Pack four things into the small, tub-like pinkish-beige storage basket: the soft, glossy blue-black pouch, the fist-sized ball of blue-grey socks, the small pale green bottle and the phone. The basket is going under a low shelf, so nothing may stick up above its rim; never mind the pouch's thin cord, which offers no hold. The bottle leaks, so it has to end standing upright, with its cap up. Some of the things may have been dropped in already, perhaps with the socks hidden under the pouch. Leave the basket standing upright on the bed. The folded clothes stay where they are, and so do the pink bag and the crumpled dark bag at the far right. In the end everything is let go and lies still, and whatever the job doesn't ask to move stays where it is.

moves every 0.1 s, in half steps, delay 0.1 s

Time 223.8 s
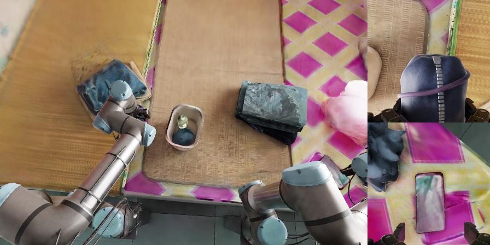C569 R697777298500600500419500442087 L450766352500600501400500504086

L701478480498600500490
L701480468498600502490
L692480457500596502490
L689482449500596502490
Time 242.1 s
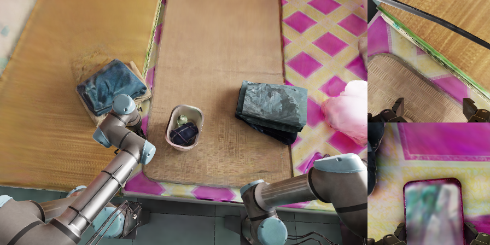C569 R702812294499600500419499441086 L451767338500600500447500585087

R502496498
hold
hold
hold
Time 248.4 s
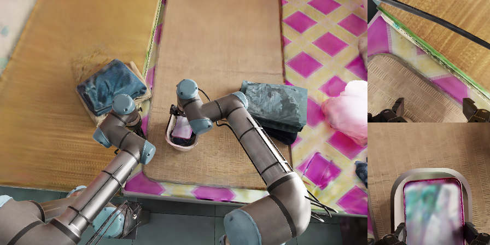C569 R507761351500600500596500473086 L451767338500600500447500585087

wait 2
R498538504
R496604502
R496640500
R498624498
R498588496
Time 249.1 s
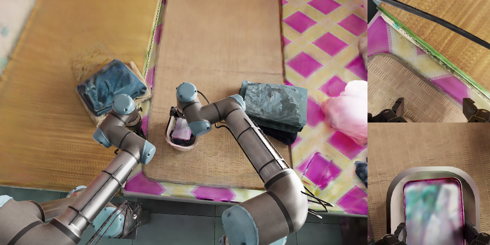C569 R506770351500600500596500473086 L451767338500600500447500585087

R500550496
R500526498
R500512498
R500506498
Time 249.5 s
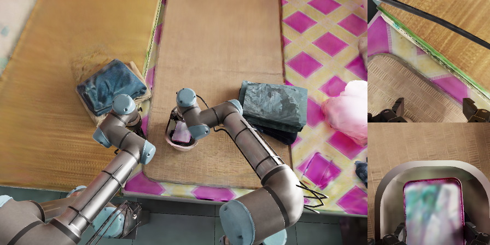C569 R506778351500600500596500473086 L451767338500600500447500585087

hold
hold
hold
hold
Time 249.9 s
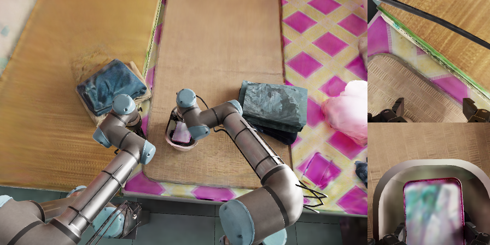C569 R506779351500600500596500473086 L451767338500600500447500585087

hold
R500500500
R500502500
R500504500
R500506500
R500508500
R500510502
R500510502
R500510502
R500510500
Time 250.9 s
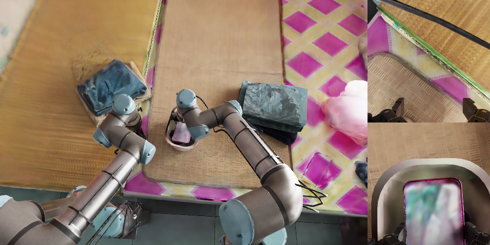C569 R506780351500600500596500473086 L451767338500600500447500585087

R500510500
R500510500
R500510500
R500508500
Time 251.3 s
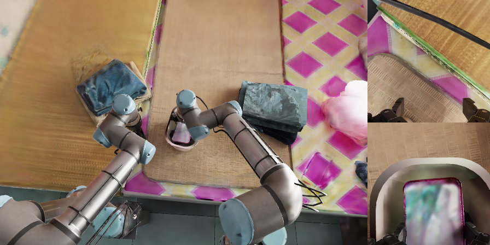C569 R506781351500600500596500473086 L451767338500600500447500585087

R500506500
R500504500
hold
hold
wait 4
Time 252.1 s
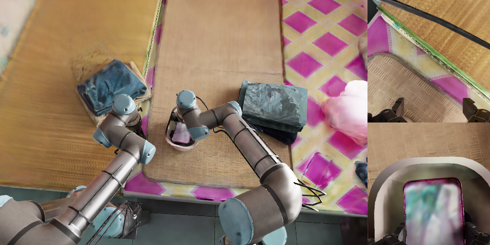C569 R506782351500600500596500473086 L451767338500600500447500585087

R500498500500498500514
hold
R500496500
R500496500
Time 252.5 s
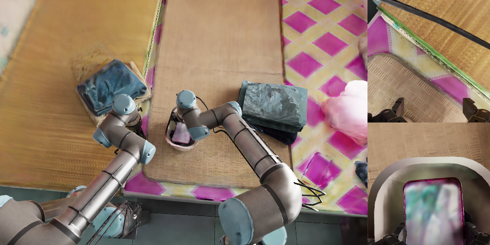C569 R506782351500600500596500473086 L451767338500600500447500585087

R500486500
R500474502
R500474502
R500476502
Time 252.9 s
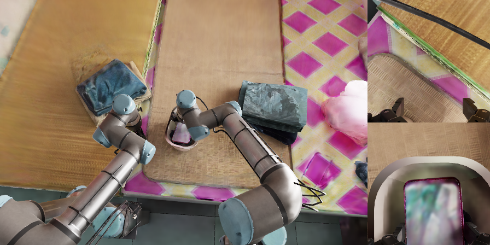C569 R506781350500600500596500474087 L451767338500600500447500585087

R500482502
R500488502
R500492502
R500494502
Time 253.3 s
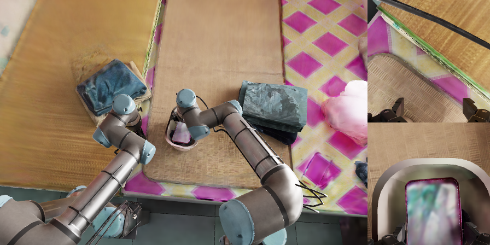C569 R506779350500600500596500474087 L451767338500600500447500585087

R500496502
hold
hold
hold
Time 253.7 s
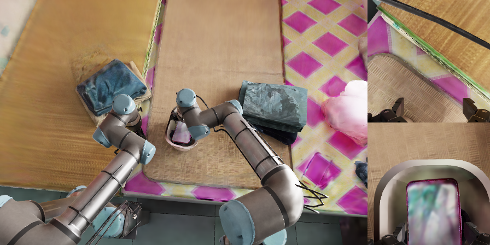C569 R506778351500600500596500474087 L451767338500600500447500585087

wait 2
R500474502
R498410504
R498346502
R500328498
R502360496
R502406494
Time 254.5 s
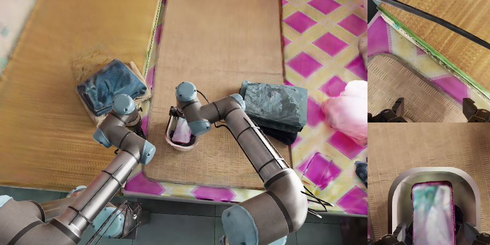C569 R506765351500600500596500473087 L451767338500600500447500585087

R502446496
R500474498
R500488498
hold
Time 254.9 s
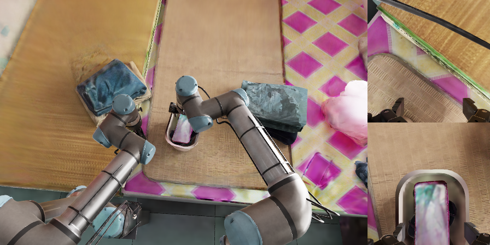C569 R506755351500600500596500473087 L451767338500600500447500585087

R500508500
R498510500
R498510500
R500510500
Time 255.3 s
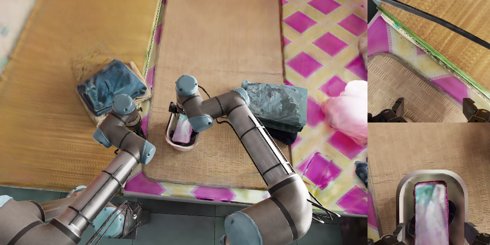C569 R506754351500600500596500473087 L451767338500600500447500585087

R500510500
R500508500
hold
hold
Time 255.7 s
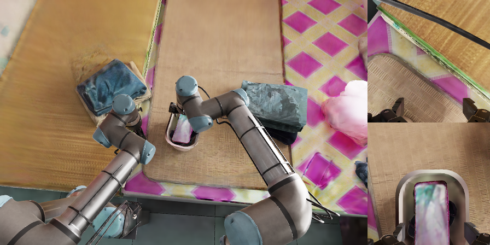C569 R506755351500600500596500473087 L451767338500600500447500585087

hold
hold
hold
hold
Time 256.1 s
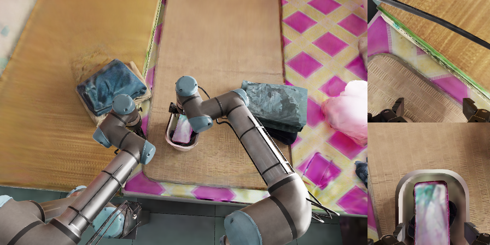C569 R506756351500600500596500473087 L451767338500600500447500585087

hold
hold
hold
hold
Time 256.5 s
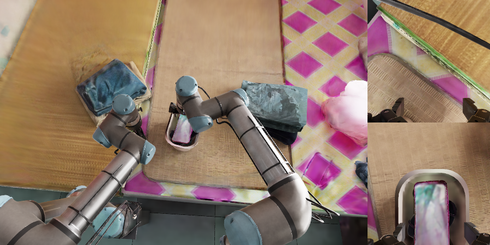C569 R506756351500600500596500474087 L451767338500600500447500585087

hold
hold
hold
hold
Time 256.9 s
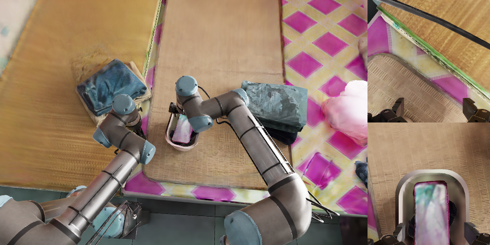C569 R506755351500600500596500474087 L451767338500600500447500585087

done
